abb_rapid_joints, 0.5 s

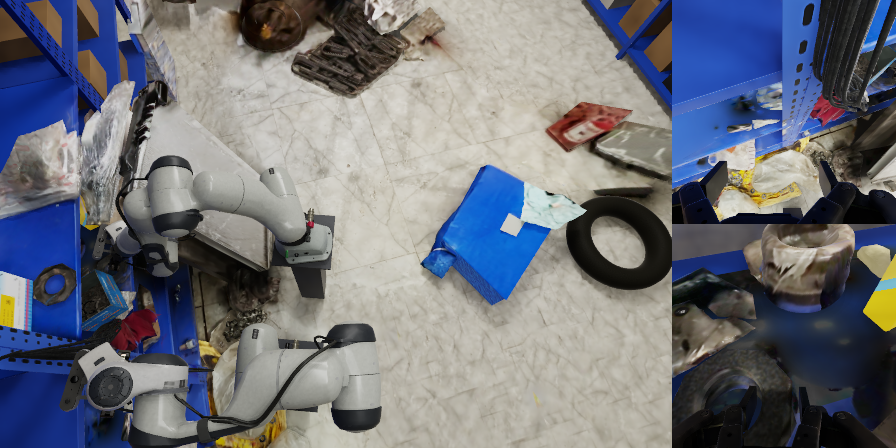R joints 23 40 -11 -126 3 206 10, 674 -119 37, 65 5 -75, 8 -100 0, 45. L joints 4 -64 5 -162 1 124 7, 345 299 380, 45 -1 -89, 0 -100 2, 87. Camera -212 270 1443, 3 -39 -92, -100 -8 0
T_ROB_R: MoveAbsJ [23.2,40.4,-11.2,-126.4,2.7,205.9,10.2], vmax, fine, tool0;
T_ROB_R: g_MoveTo 44.8;
T_ROB_L: MoveAbsJ [4.5,-63.7,5.3,-162.3,0.8,124.3,7.2], vmax, fine, tool0;
T_ROB_L: g_MoveTo 87.4;

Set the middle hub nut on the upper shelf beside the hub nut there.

T_ROB_R: MoveAbsJ [23.0,39.6,-11.1,-127.0,2.4,205.6,10.2], vmax, fine, tool0;
T_ROB_R: g_MoveTo 44.3;
T_ROB_L: g_MoveTo 87.5;
